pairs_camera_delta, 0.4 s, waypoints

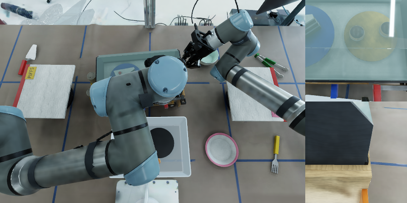R 147 -189 827, -58 35 74, -11 -93 35, 35. L 25 -11 623, -2 13 99, 99 -11 4, 1. Camera 811, 0 -35 -94

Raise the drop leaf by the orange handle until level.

R: position x=-12 y=+7 z=+14 grip=-35 | L: rotation rx=+0.0 ry=-0.1 rz=+0.1 grip=-1
